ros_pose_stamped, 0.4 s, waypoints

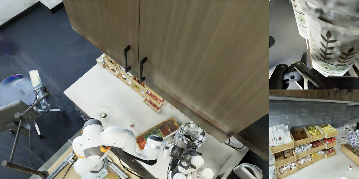R 384 -534 413, 15 -89 42, 99 17 0, 85. Camera -15 -375 1722, 35 29 -89, 64 -77 0
pose: {position: {x: 0.3841, y: -0.5343, z: 0.4132}, orientation: {x: 0.347, y: 0.409, z: -0.543, w: 0.646}}
gripper: {position: 0.0852}

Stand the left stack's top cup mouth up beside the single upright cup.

pose: {position: {x: 0.3828, y: -0.5329, z: 0.4131}, orientation: {x: 0.346, y: 0.409, z: -0.544, w: 0.646}}
gripper: {position: 0.0682}
